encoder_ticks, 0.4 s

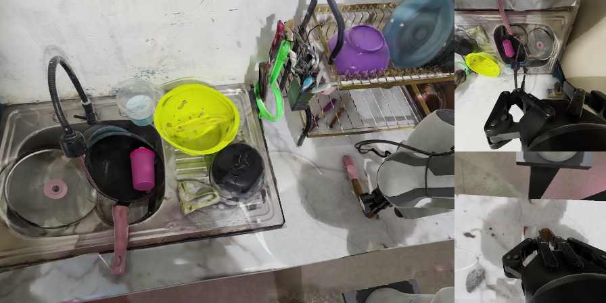R joints -19 -9 14 -170 5 148 -14, 256 -411 53, -23 5 -97, -2 100 6, 21. L joints 1 -64 9 -161 2 127 5, 350 434 400, 49 -3 -87, 1 100 -3, 87. Camera 127 58 794, 43 -14 -89, -17 -98 7
1828,1949,2203,115,2108,3733,1889,21,2064,1324,2145,214,2072,3493,2109,87

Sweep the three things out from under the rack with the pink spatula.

1804,2087,2196,166,2034,3888,1933,0,2064,1324,2145,214,2072,3493,2109,87
